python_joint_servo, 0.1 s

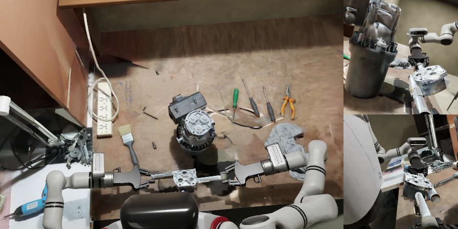R joints 13 81 -91 -40 -62 -119 74, 182 -225 111, -13 96 -25, 95 5 -30, 27. L joints 0 -104 93 84 72 89 -102, 205 44 97, -1 -97 -23, -95 -6 30, 22. Camera 63 -39 1130, 35 -1 -94, -8 -100 -2
right.servo_j([0.233, 1.412, -1.597, -0.701, -1.075, -2.072, 1.297])
right.gripper.move(0.027)
left.servo_j([-0.005, -1.822, 1.623, 1.471, 1.260, 1.553, -1.773])
left.gripper.move(0.022)

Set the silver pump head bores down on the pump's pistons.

right.servo_j([0.254, 1.374, -1.622, -0.700, -0.974, -2.110, 1.486])
right.gripper.move(0.000)
left.servo_j([-0.068, -1.789, 1.613, 1.462, 1.185, 1.578, -1.956])
left.gripper.move(0.000)
